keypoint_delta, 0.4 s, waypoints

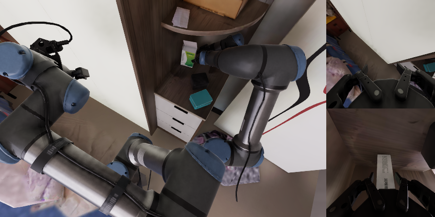R 211 890 798, -69 70 21, -30 -1 -95, 69. L -352 546 377, -11 88 45, 96 -2 26, 87. Camera 1648, 0 91 42, 100 0 0

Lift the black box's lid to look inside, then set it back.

R531492476516515510498504476
